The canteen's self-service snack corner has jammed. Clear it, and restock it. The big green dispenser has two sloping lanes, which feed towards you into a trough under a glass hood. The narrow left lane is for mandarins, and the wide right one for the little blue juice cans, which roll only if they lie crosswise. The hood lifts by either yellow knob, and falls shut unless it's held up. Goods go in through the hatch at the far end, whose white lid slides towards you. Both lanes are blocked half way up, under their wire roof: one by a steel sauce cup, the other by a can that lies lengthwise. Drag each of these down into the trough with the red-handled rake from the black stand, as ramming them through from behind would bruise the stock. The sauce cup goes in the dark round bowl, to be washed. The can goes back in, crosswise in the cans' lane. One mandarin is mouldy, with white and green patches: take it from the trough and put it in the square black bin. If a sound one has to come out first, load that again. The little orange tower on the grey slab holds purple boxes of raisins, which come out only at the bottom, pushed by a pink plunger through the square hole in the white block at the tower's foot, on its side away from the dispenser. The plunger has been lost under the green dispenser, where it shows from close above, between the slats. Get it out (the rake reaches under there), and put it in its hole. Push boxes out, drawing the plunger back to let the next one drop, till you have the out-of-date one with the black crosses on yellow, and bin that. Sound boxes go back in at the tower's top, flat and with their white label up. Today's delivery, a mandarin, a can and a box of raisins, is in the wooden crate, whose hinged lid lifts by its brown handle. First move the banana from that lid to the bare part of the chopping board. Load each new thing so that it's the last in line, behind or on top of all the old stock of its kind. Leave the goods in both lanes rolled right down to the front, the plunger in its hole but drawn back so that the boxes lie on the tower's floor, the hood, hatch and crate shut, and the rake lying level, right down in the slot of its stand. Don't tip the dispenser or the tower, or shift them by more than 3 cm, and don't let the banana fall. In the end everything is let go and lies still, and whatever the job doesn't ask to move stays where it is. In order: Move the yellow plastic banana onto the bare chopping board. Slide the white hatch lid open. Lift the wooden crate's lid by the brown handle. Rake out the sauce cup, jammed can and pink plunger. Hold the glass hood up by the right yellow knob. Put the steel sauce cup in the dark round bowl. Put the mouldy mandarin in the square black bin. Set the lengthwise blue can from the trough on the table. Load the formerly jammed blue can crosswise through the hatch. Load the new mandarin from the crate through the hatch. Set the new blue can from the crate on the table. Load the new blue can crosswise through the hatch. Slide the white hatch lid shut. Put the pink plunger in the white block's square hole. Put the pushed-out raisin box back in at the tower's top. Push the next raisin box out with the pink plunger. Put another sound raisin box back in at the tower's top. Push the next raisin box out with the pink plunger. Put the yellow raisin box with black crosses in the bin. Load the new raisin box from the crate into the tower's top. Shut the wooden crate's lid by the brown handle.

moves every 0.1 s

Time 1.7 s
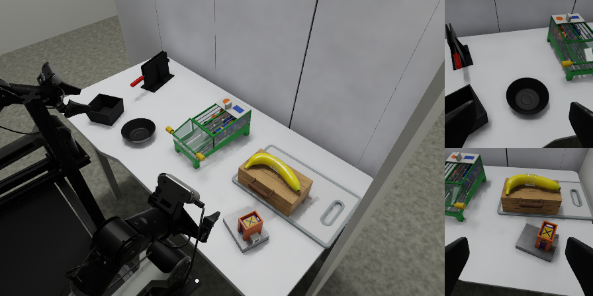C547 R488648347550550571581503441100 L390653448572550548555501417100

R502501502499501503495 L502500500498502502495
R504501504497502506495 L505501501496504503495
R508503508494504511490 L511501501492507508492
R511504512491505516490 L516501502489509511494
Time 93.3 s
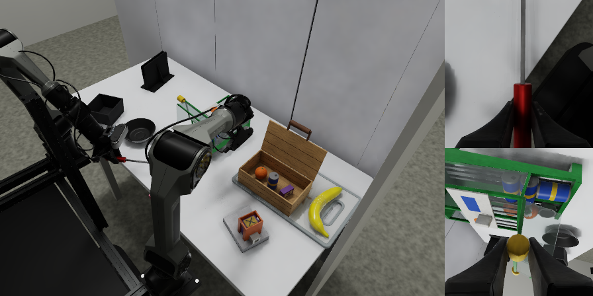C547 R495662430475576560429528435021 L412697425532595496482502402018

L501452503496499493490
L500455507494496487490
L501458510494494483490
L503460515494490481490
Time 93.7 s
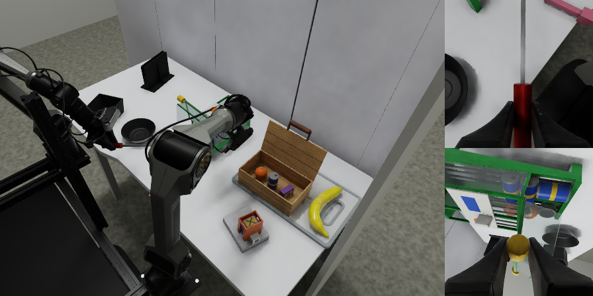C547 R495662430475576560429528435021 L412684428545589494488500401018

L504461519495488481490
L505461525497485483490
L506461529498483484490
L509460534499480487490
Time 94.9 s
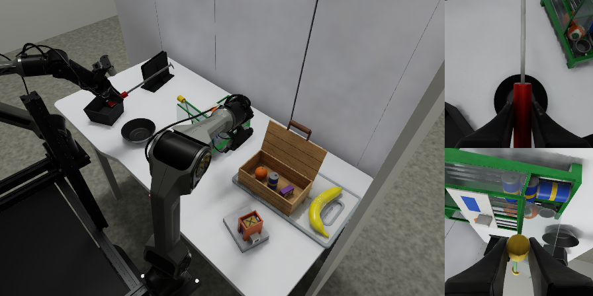C547 R495662430475576560429528435021 L414660461554579528546500411018

L507485537498486502490
L506486538498486502490
L506487538498488503490
L506490540497488503490
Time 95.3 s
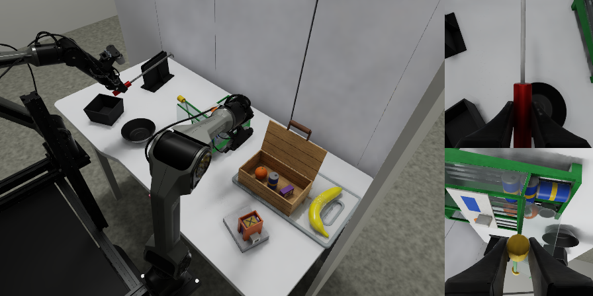C547 R495662430475576560429528435021 L415659474543584534560501420018

L505491542497488503490
L505493543496488502490
L504495544496489502490
L503496544496489502490
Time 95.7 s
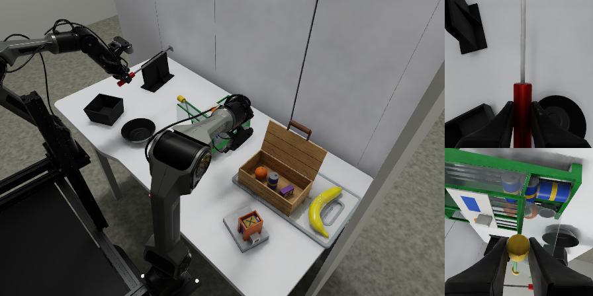C547 R495662430475576560429528435021 L415659488532588535571502430018

L504496531498493501490
L503497530498494500490
L501499534497493501490
L500501542497492501490
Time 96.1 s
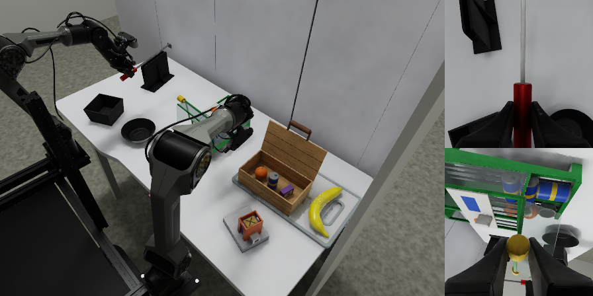C547 R495662430475576560429528435021 L414661500525591534578502437018

L502499530498495500490
L501501530498495500490
L500502533497495500490
L498505540496494500490
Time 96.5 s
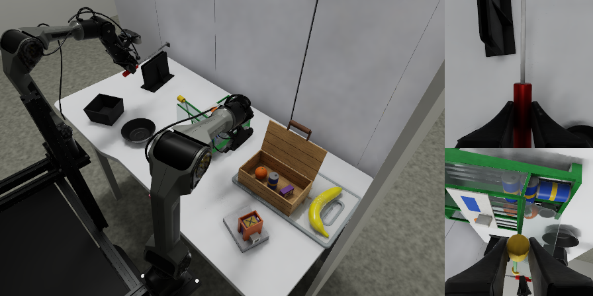C547 R495662430475576560429528435021 L412664510520593532582502443018

L499502529498495499490
L500503526498496499490
L500504525498497499490
L501504526498497499490
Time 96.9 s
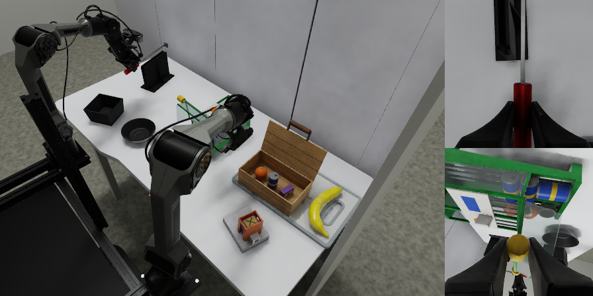C547 R495662430475576560429528435021 L411669519516594529585502447018

L501503523499497499490
L502501519499498498490
L503498513
L503497511500499498490
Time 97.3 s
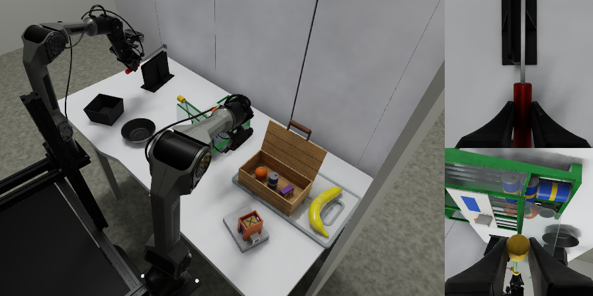C547 R495662430475576560429528435021 L409672525514595527586501449018

L504496510
L504496510
L503497509500500498490
L503497509
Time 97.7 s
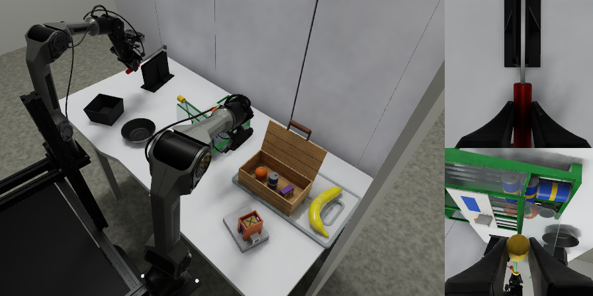C547 R495662430475576560429528435021 L409674527513596526587501450018

L504497510500500498490
L504495507
L505493505
L505492503
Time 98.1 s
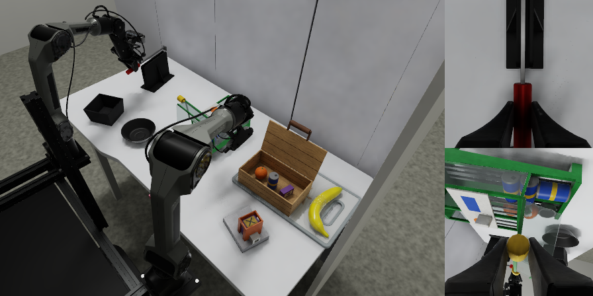C547 R495662430475576560429528435021 L409675529513596525587501451018

L505491502502500497490
L505491502502500497490
L505491502501500497490
L505491502
L505491502502500497490
L505492503502500497490
L505492503502500497490
L505492503502501498490
L505491503502501497490
L505491503502500497490
L505494503502500497490
L505496503502500497490
L506504503502501498490
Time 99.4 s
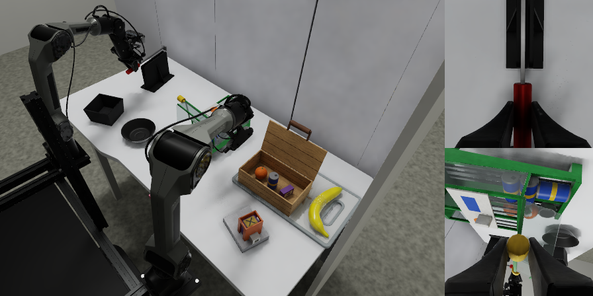C547 R495662430475576560429528435021 L409675528513596524587501451018

L506511503
L506520503
L505522504502500497490
L506515504502500497490
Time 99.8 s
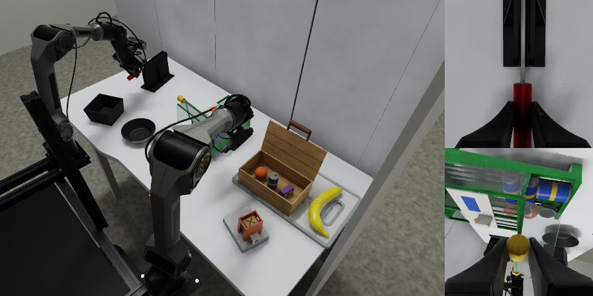C547 R495662430475576560429528435021 L409683528512596523587501450018

L506511505503500497490
L506508505503500497490
L506507505503500497490
L505506504503500497490
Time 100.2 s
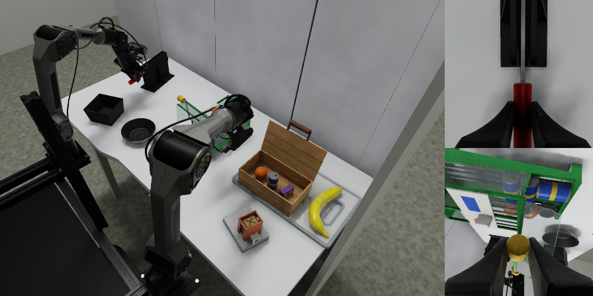C547 R495662430475576560429528435021 L409688528513596523587501450018

L505504504502500498490
L505504505502500498490
L505503505503500498490
L506502505503499497490
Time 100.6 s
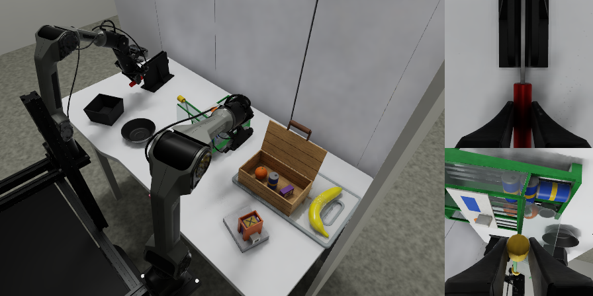C547 R495662430475576560429528435021 L409690528513596524587500450018

L505503504502499497490
L504501503
L504500502
L503499501
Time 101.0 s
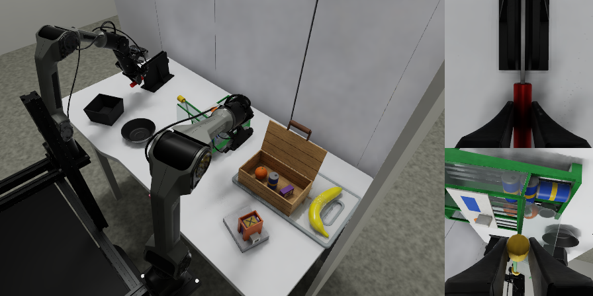C547 R495662430475576560429528435021 L409691529514596525587500450018

L503499501
L503499501
L503499501
L503499501
L503499501
L503499501
L503499501
L502499501
L502499501
hold
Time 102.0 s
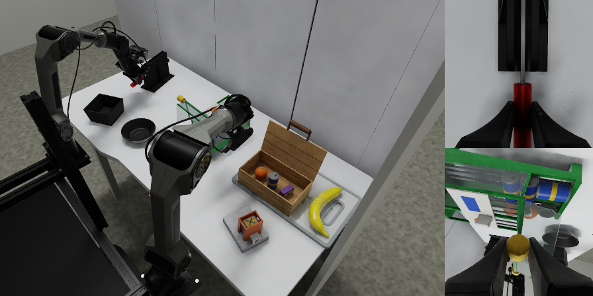C547 R495662430475576560429528435021 L410691529515596525587500451018

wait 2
L501499500501501500525
L501499500501501500525
L500499500500500500520
hold
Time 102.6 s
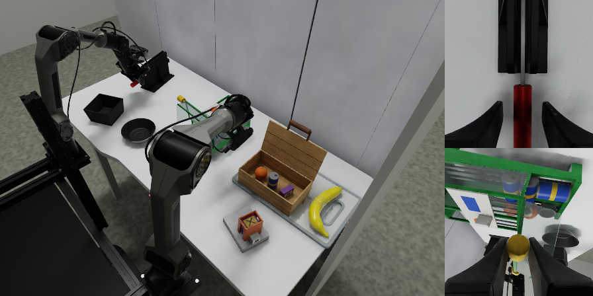C547 R495662430475576560429528435021 L410691530515595526587500451042

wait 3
L498492497
L497484495
L497471488500501499500
L497459483501501497500
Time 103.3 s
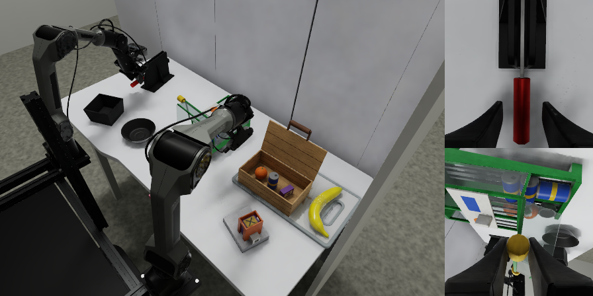C547 R495662430475576560429528435021 L409686528515595525587499451042

L505465473502501492515
L511479464502501488515
L510492469501501490508
L515498470503501488508
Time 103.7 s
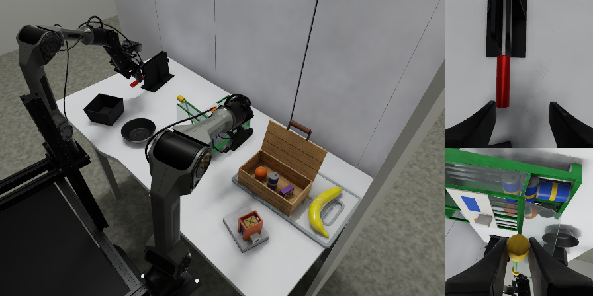C547 R495662430475576560429528435021 L411680518525593526587490452058

L519499468505501486508
L520500467506501485500
L521500466506501485500
L521500465507500486500
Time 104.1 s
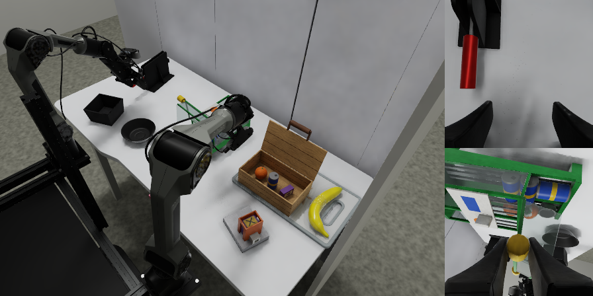C547 R495662430475576560429528435021 L417681506539587530584479451064

L521499464508500486500
L521499463508501487500
L521499464508502488500
L521500463508503489500
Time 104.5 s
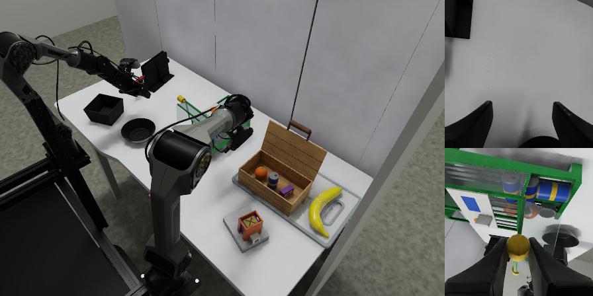C547 R495662430475576560429528435021 L424683493551579535580471448064

L520500463509504491500
L520500463509505492500
L518500466508505493500
L519499466508505494500
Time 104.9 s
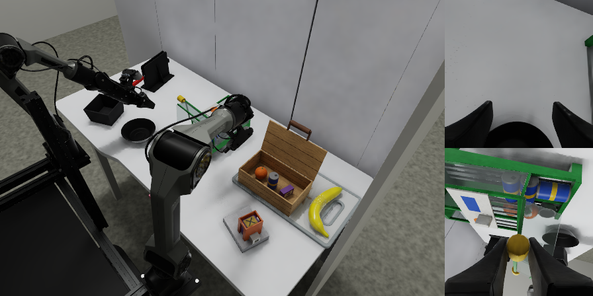C547 R495662430475576560429528435021 L431684480559571537574469440064

L520499465508505494500
L517499470508505496500
L517500471508505497500
L518502469509506499500
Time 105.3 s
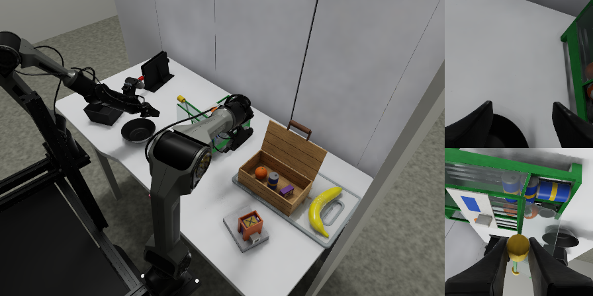C547 R495662430475576560429528435021 L437684469566565538568470434064

L515503473508506500500
L516504473509505501500
L519505470510505501500
L518504473510505501500
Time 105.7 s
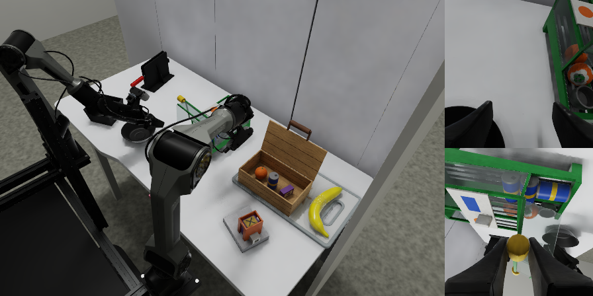C547 R495662430475576560429528435021 L443686459567563539564477427064

L521501473511503500500
L525499472513502499500
L526499471513501499500
L524499474513499499500
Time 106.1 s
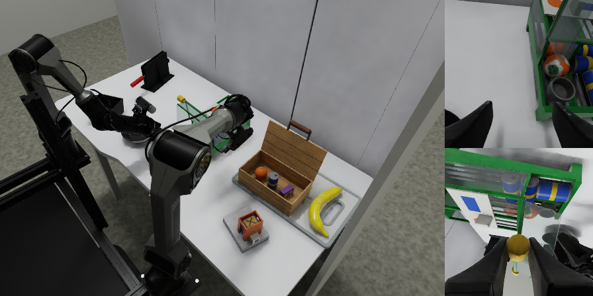C547 R495662430475576560429528435021 L450687449568558545562486423064

L522498477512498499500
L519498481510497499500
L515498484508497499500
L512498487507498499500
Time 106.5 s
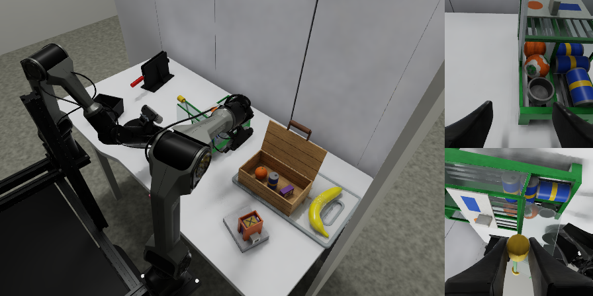C547 R495662430475576560429528435021 L456688443567553552564493424064

L510499490506499499500
L508498492505499499500
L508498493505499499500
L507498492504499499500
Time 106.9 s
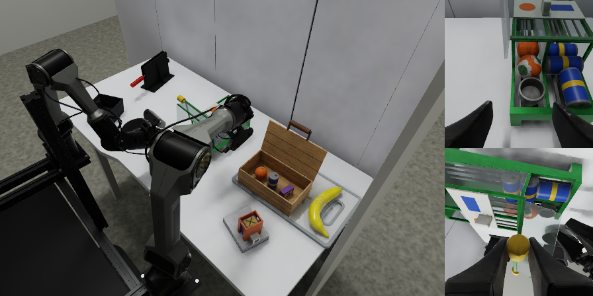C547 R495662430475576560429528435021 L459688440566551555566497425064

L507498492504499499500
L507498492504499498500
L506498494504499499500
L504498496503499499500
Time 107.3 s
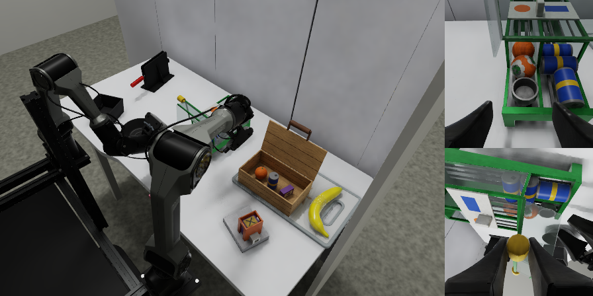C547 R495662430475576560429528435021 L460689438566549558567498426064

L503498498
L502498499
L502497499
L502497498
L502497498
L502497499
L502497498
L502497498
L502497499
L502497499
L502497498
L502497498
L506499501501501500495
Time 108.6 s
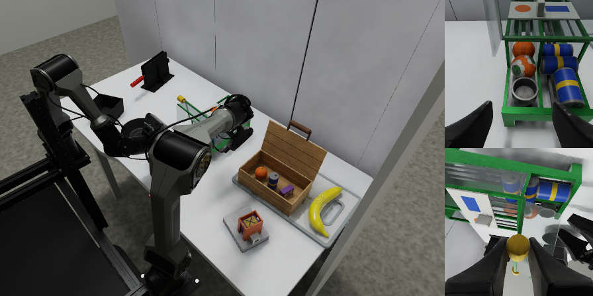C547 R495662430475576560429528435021 L460689438565548558567499426063

L509501504500501501495
L514505509499501502494
L517508510498501502494
L517508508499502502494
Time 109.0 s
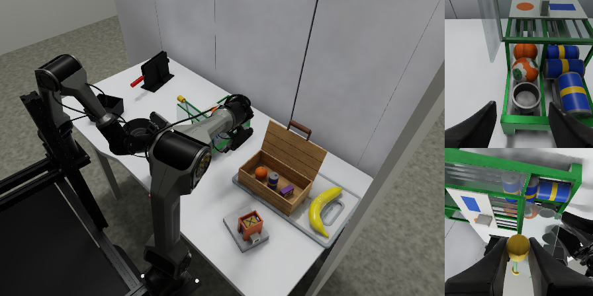C547 R495662430475576560429528435021 L463690441563550559569499427055

L516507506499503502494
L514506505500503501495
L512505504
L511504503
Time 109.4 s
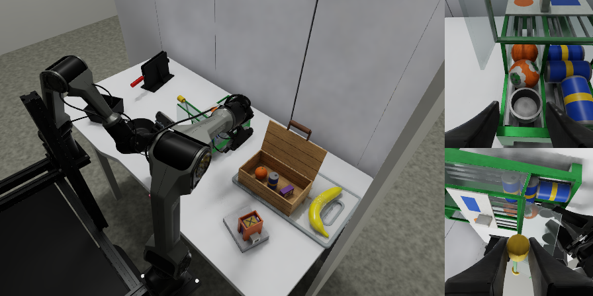C547 R495662430475576560429528435021 L466693444563552558568500427049

L510503502
L510503502
L510504502
L509503501
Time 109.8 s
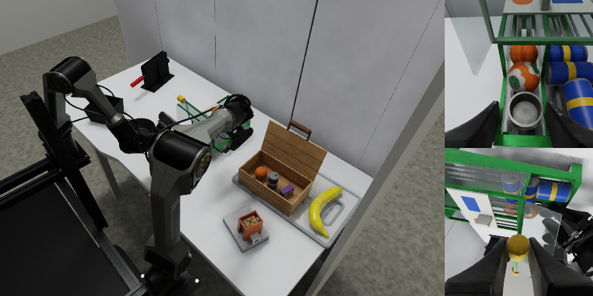C547 R495662430475576560429528435021 L468694445563552558568500426049

L507501500
L505500499
L504499498
L504499498
L504500498
L504499498
L504500498
L504500498
L504499498
L504499498
L504500498
L504500498
L504499498
L504499498
L504500498
L504500498
L504499498
L504499498
L504499498
L504500498
L504499498
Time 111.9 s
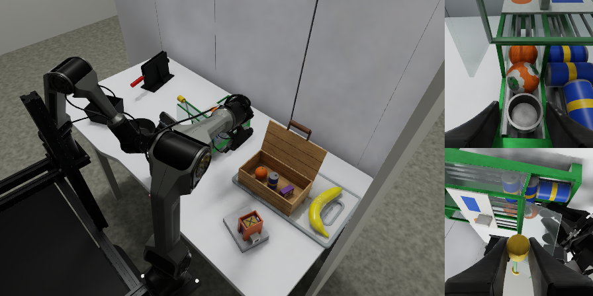C547 R495662430475576560429528435021 L469694445563552558567500426049

L504499498
L503500499
L503500499
L503500499
L502500499
L502500499
L502500499
L503500499
L502500499
L502500499
L502500499
L502500499
L502500499
L502500499
hold
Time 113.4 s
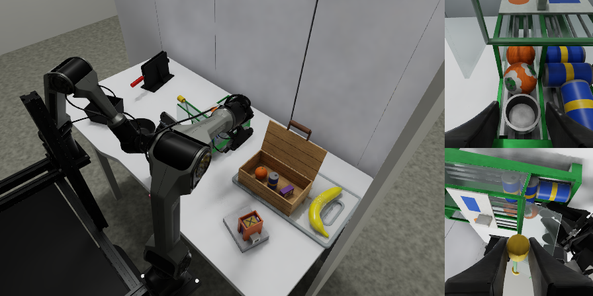C547 R495662430475576560429528435021 L469694445564551557567500426049

hold
hold
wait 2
L500500500500500500495
L500500500500500500495
